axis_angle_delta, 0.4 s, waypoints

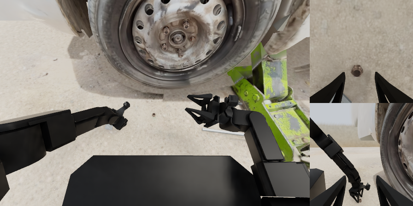R 454 -94 355, 25 93 26, 97 -26 0, 49. L 518 211 29, 20 -18 -96, -65 -76 1, 49. Base. Camera 220 25 761, 50 0 -87, 0 -100 0

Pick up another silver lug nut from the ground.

right position: 0.3 0.1 0.3; rotation: 0.72 -0.09 -0.69 1.6; gripper: 5.0
left position: 0.3 0.1 -1.2; rotation: 0.77 0.06 0.63 0.4; gripper: 5.0
base: 0.0 0.0 0.0
